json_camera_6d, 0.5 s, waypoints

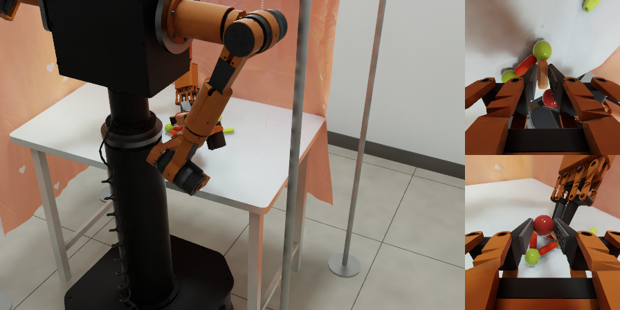R -177 -127 1953, -35 -6 94, 90 -31 31, 34. L -158 -125 2007, 3 99 -10, 76 -8 -64, 17. Camera 1056, 0 -84 -55
{"right": {"position": [-0.177, -0.127, 1.953], "rotation": [-0.267, -0.950, -0.162, 0.900, -0.306, 0.312], "gripper": 0.034}, "left": {"position": [-0.158, -0.125, 2.007], "rotation": [0.649, 0.058, 0.758, 0.760, -0.084, -0.644], "gripper": 0.017}}

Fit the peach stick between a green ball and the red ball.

{"right": {"position": [-0.179, -0.136, 1.964], "rotation": [-0.263, -0.951, -0.162, 0.900, -0.302, 0.314], "gripper": 0.028}, "left": {"position": [-0.158, -0.125, 2.007], "rotation": [0.649, 0.058, 0.758, 0.760, -0.083, -0.644], "gripper": 0.012}}
